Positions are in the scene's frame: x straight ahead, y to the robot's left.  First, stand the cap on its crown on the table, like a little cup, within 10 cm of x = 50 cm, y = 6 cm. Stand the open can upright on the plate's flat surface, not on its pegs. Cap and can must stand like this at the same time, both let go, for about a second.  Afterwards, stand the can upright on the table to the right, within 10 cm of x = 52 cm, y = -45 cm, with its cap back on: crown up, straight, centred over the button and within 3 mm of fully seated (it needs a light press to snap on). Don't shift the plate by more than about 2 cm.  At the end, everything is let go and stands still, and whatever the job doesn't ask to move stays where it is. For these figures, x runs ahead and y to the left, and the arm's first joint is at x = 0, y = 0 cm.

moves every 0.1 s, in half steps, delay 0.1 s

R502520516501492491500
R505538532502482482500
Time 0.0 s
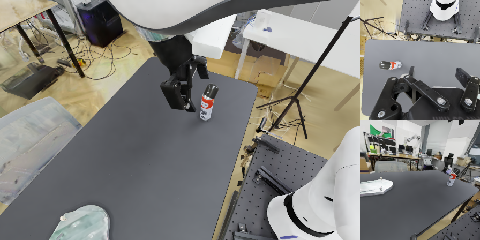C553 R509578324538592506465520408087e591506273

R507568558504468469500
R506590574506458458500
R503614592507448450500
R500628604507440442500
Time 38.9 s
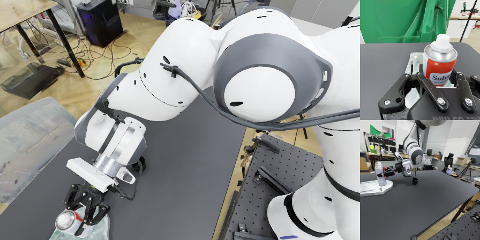C553 R420655270453534419413499550053e526541308

R503502499501500498534
R504498498498498499525
R503496499498498499516
R503496502498498499506
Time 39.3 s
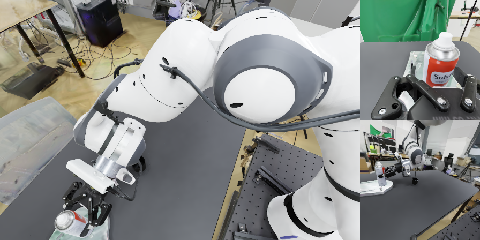C553 R419656269453535419414499550084e525541307

R503496502
R503496502
R503496502
R503496502
R503496502
R502494501
R502494501
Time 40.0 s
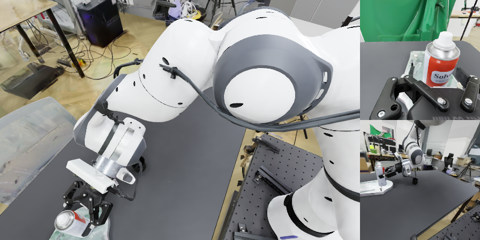C553 R420656270453536419413499550087e525541307

R500494500
R499496502
hold
hold
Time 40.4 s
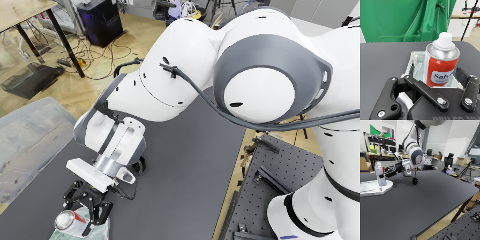C553 R420655270454535419413500549087e525541307

hold
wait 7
R501500498500500500460
R501500498500500500460
R501500498500500500460
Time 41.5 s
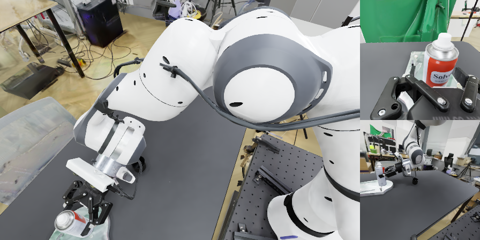C553 R420655270454535419413500549078e525541307

R501500498500500500460
R501500498500500500460
R501500498500500500460
R501500498500500500460
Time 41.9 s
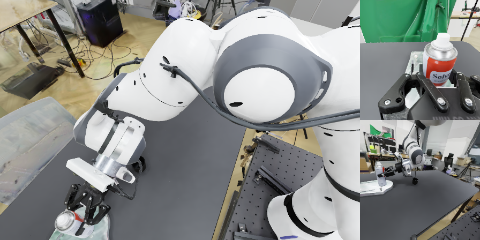C553 R420655270454535419413500549053e526541307

R501500498500500500460
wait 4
R500480500
R500460500
R506438509500504500490
R515418520
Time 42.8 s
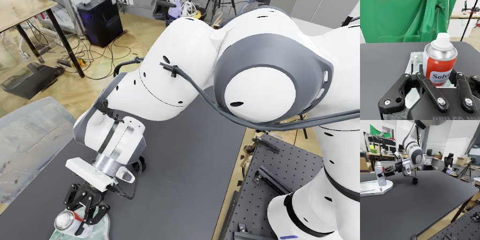C553 R420654270453535419413500550053e526540307

R535410548500510500490
R552410573500514500490
R578428610500522500490
R596446637499528502490
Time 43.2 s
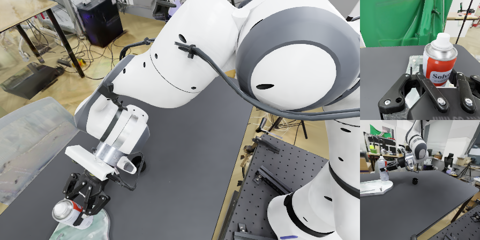C553 R424643279449536421416499554053e534532307

R610462656497532501490
R612468662498536503490
R611472664498536506490
R608472662500536507490
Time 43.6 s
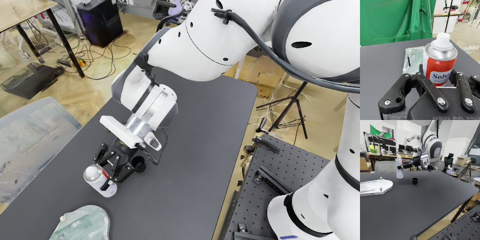C553 R438641301440537429424502565053e544525310

R605470660502536508490
R603470659503536507490
R602470660503536507490
R602472660503534507490
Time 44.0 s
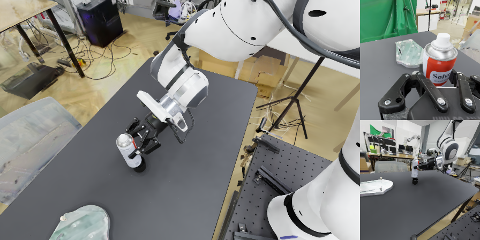C553 R454640327428536441437503578053e553521314

R602478660504532508490
R604482661504532508490
R602490663504530505490
R602496663504530505490
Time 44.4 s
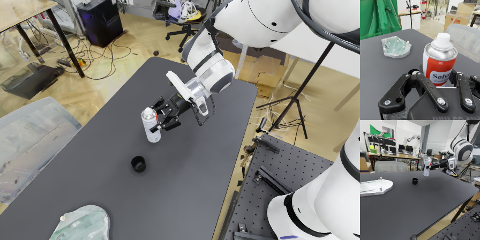C553 R470639352418536456453502588053e560520318

R599502665504530505490
R594510672504530505490
R592518675502530504490
R592522678502530504490
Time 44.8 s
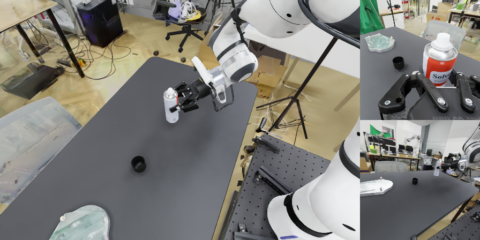C553 R487639376411536471470501595053e566521323

R590524681502530504490
R591524684501530503490
R590522688499532504490
R588522692499534504490
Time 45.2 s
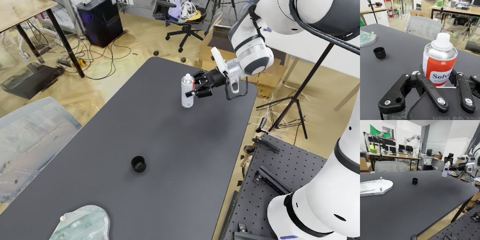C553 R504642400408537486485500599053e570526331

R582528683501532506490
R577536672501530506490
R561542645501522506490
R547548623501518506490
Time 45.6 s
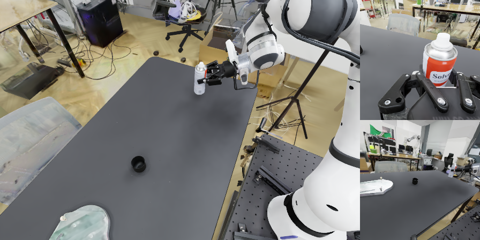C553 R518645424407537502502500600053e574534340

R527550593501512506490
R514548569501508506490
R504532548502504504490
R497516537
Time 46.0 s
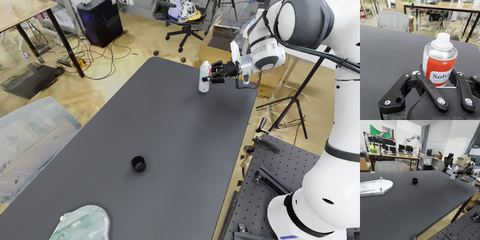C553 R524654435407537507507500600053e575542347

R494502530
R495494525502502504490
R496492524501504506490
R495494521501504506490
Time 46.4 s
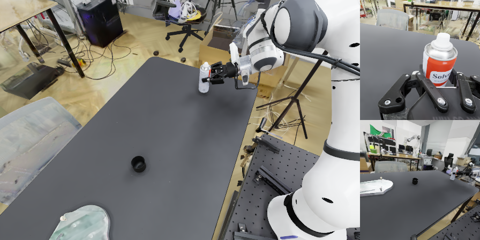C553 R524655437407537507507500600053e575545348

R498498518
R501502510
R501502506
hold
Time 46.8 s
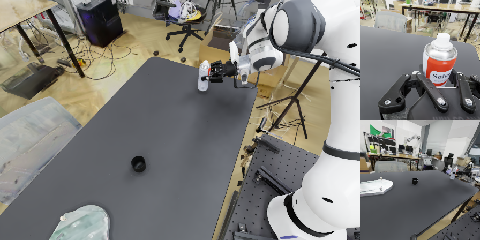C553 R524654439407535508509500600053e575546349

hold
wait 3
R501508498
R501516498
R501518498
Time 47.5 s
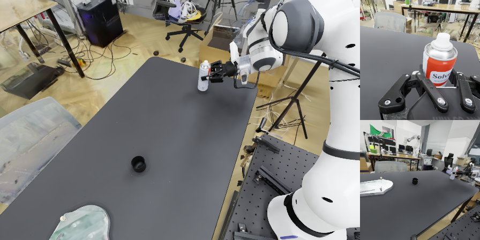C553 R524655439406534508509500600053e575546349

R501522498
R500522500
R499522502
R499522502
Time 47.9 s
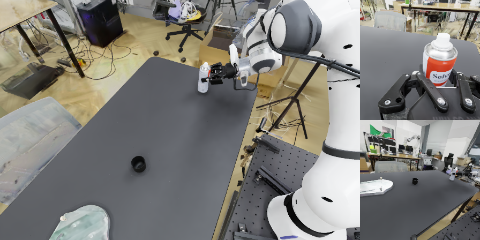C553 R524657439407535508509501600053e575548350

R499522502
R499522502
R499516502
R499510502
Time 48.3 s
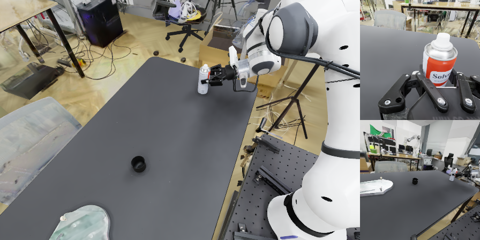C553 R524660439407535508509502600053e574549351

R499506502
R500506500
R500506500
R500506500
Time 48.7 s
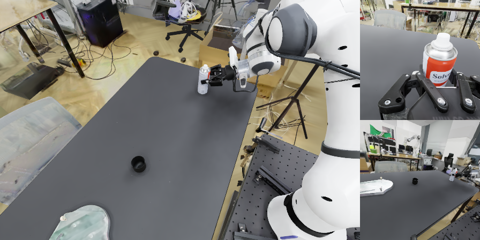C553 R524660439406534508509500600053e575550351

R500506500
R500506500
R500506500
R500506500
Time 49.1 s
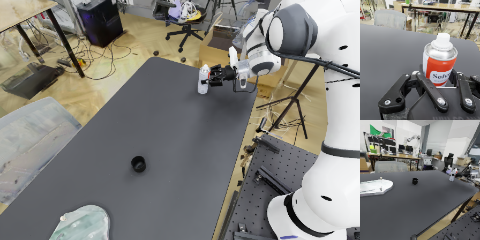C553 R524660439406534508509500600053e575550351

R498506499
R498506499
R500506500
R500506500499500497534
R500506500499500497534
R500506500499500497534
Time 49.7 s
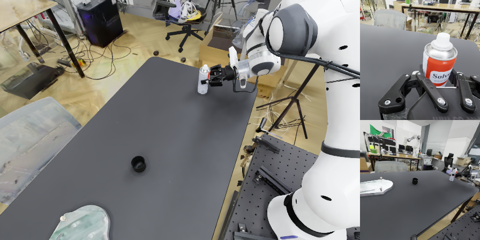C553 R524660439406534508509500600057e575550351

R500502500501500498525
R499496502501500498516
R499492502501500498506
R499492502
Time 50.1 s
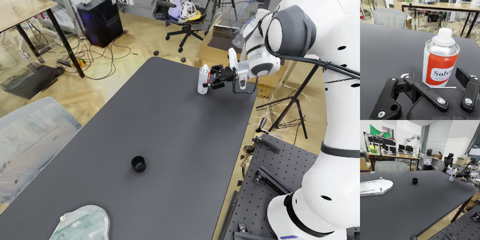C553 R524661439407535508509499600087e575551352

R500494500
R499494497
R501496496
R501496496
R501496496
R501496496
R521494495
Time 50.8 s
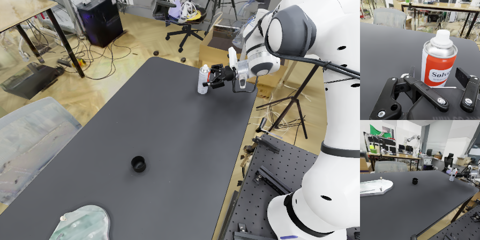C553 R524661440407535508509499600087e575551352

R540492491
R571488488
R596482483
R603476468498496503500
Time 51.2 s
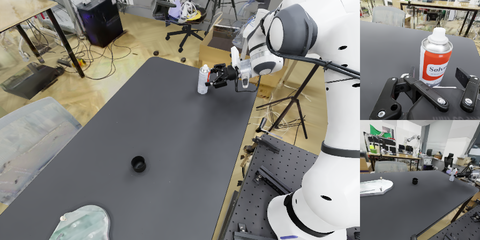C553 R529661440407537510510498600087e576550351

R602470456498494506500
R569472430498488506500
R535476408500484507500
R482480380500478507500
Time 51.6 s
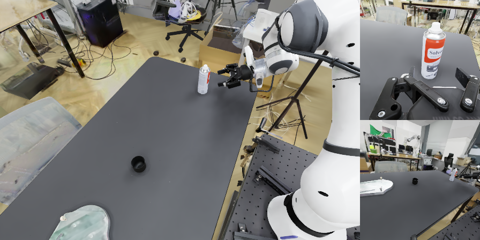C553 R543658434407536507507499600087e581546350

R445484357500474507500
R414486338498470506500
R395486326498468506500
R388486323498468506500
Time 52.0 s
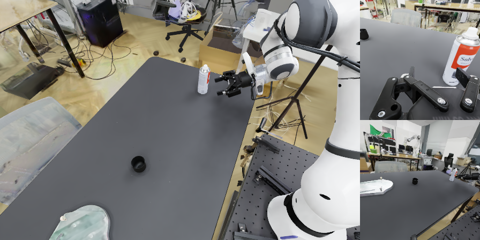C553 R533658414406534495494501600087e578540346

R390486323501468506500
R392492328502470504500
R394496332502472501500
R392502338502472501500
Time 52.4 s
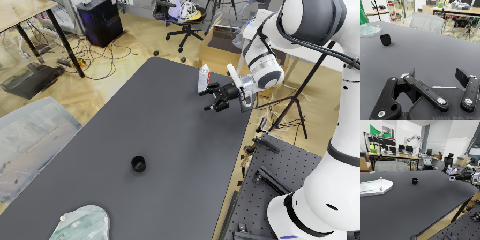C553 R514658389407531479478501598087e571535340

R390506344502472501500
R386510351502474504500
R383514359502476504500
R380516364502478504500
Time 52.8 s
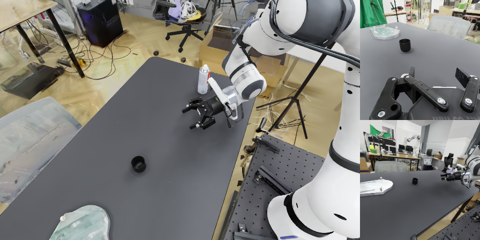C553 R496660365412530464463501593087e563532335

R379518365502478504500
R387516378502480504500
R396516389502482504500
R414516413502486504500
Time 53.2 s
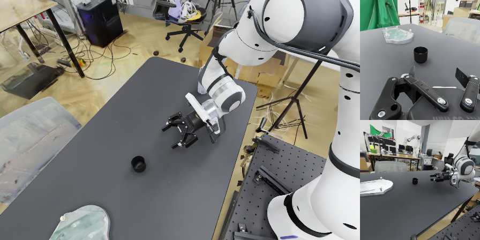C553 R480662346416530454453501588087e556532331

R429518430502488504500
R455516463501494506500
R475514488
R487512508
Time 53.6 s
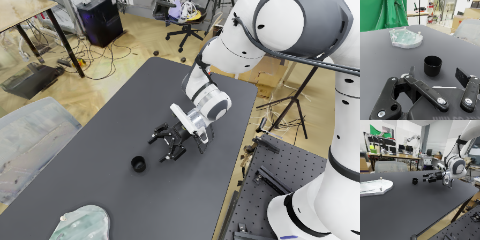C553 R470663333420530448445500584087e551533328

R492510516
R490510518
R493508514
R495506511
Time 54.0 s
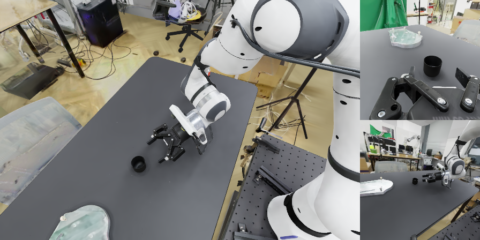C553 R469664334419530449446499584087e550534329

R497502505
R497496501
R498492499
R498490496
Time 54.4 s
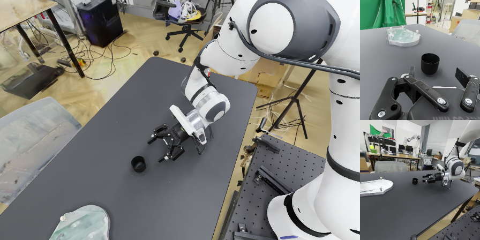C553 R469665335419529450447499585087e550535330

R499492497
R499494497
R501496498
R501496498
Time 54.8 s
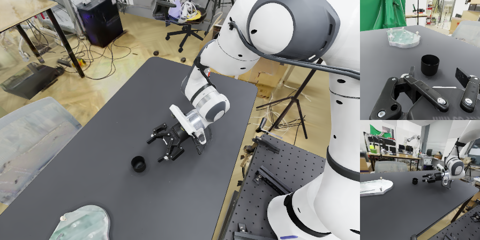C553 R469664335419528449447499585087e549535330

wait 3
R486510488
R471522478
R455534470
R447546467
R448552470503500495500
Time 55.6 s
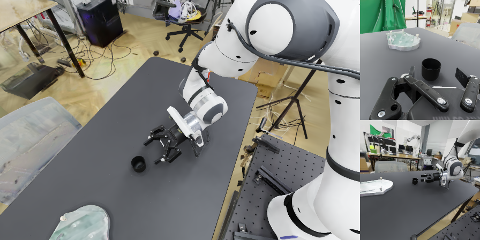C553 R464664331418526449447499585087e548536330

R460548478504498493500
R463542483504498493500
R469536489503500495500
R472534491503500495500
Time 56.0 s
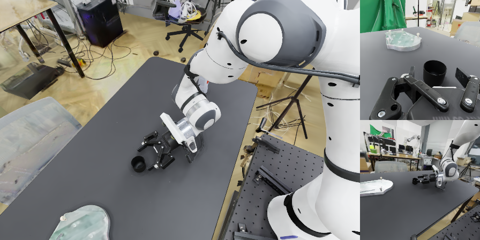C553 R459668328418526449447500585087e545539331

R475532490503500495500
R478532490504500493500
R481530492506500494500
R481530492506500494500
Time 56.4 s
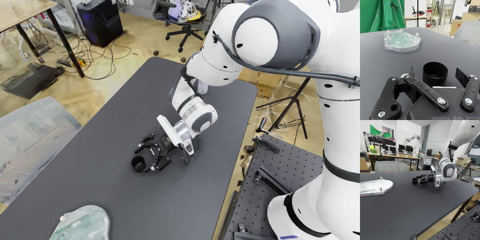C553 R456669327418526449447500585087e543540331

R481530492506500494500
R481528492504500493500
R486528493503498495500
R491526496503498495500
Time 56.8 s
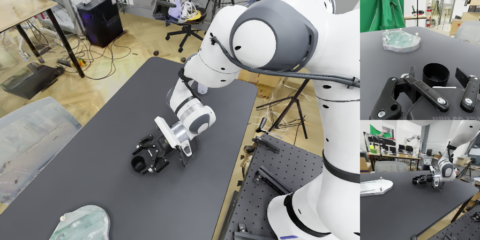C553 R454670325418526449447500585087e542541330

R494524498503500495500
R496524499503500495500
R496522499503500495500
R496520499503498495500
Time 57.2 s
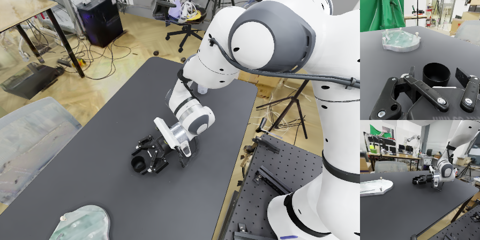C553 R454671325418527449447500585087e542542330

R496514499
R497508501
hold
R503500502
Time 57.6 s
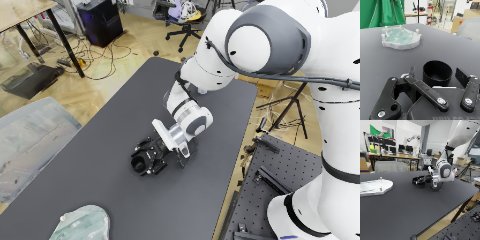C553 R453673325419528449446500584087e541543330

R505498503
R503498502
hold
R501496498
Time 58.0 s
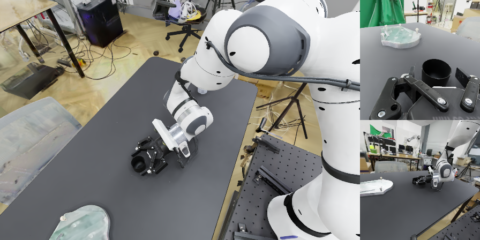C553 R453673325419529449447499585087e540543330

R501496496
R499496497
R499496497
R501496498
R501496498
R501496498
R501496498500500500460
R501496498500500500460
R501496498500500500460
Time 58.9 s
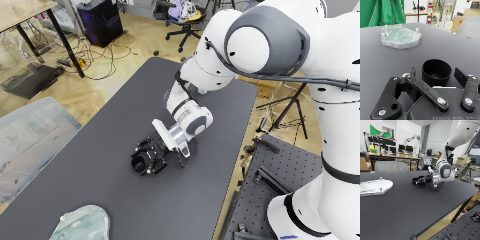C553 R453673325419529449447499585078e540543330

R501496498500500500460
R501496498500500500460
R501496498500500500460
R501496498500500500460
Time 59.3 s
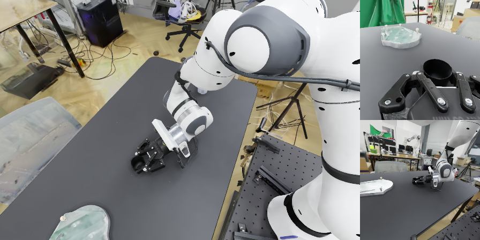C553 R453673325419529449447499585052e540543330

R501496498500500500460
R501496498500500500460
hold
hold
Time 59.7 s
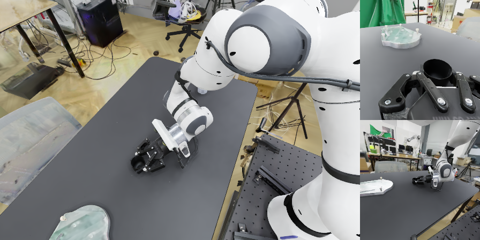C553 R453673325419529449446499584052e540542330

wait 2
R502484504502502501490
R503466507503502502490
R516446523513502509490
R529430536526500515490
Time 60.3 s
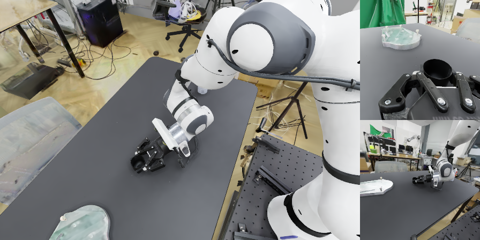C553 R453670325419529449447498585052e542539328

R550420562545500526490
R569416580560500536490
R589420601575500546490
R601426611585500553490
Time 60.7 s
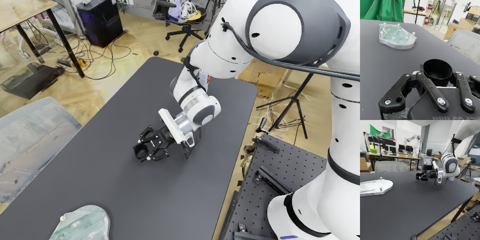C553 R458660334416530455448475581052e547532326

R608432616591500554490
R609436617596500555490
R606438615597498556490
R605440612598496554490
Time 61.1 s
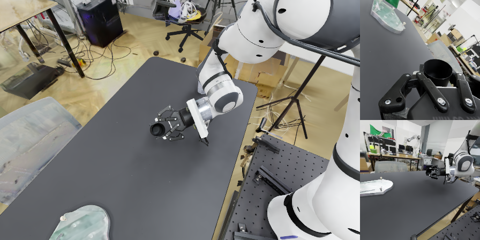C553 R475648355407522471465425556052e559526327

R604446614599496550490
R603450615600498548490
R600458620604502543490
R598466624604506539490
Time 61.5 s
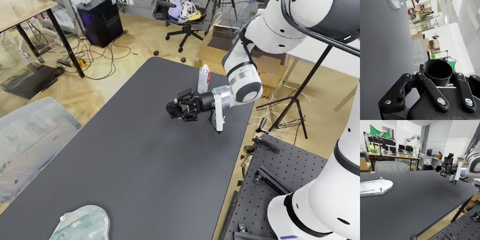C553 R489639370403511479485403519052e566526330

R598480624606510533490
R598492624606514528490
R596500625607518524490
R597504628607520524490
